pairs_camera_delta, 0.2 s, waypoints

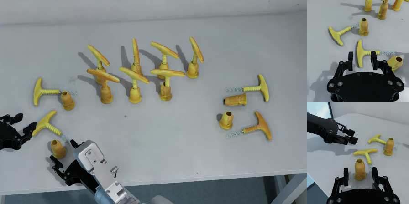R -192 115 882, -70 -47 54, 70 -60 38, 47. L -291 48 898, 48 -38 79, 83 48 -28, 33. Camera 870, 1 -52 -85

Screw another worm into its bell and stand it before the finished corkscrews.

R: position x=-15 y=-3 z=+20 rotation rx=-0.1 ry=+0.1 rz=-0.1 grip=+1 | L: position x=+0 y=+0 z=+0 rotation rx=+0.0 ry=-0.1 rz=+0.0 grip=-1
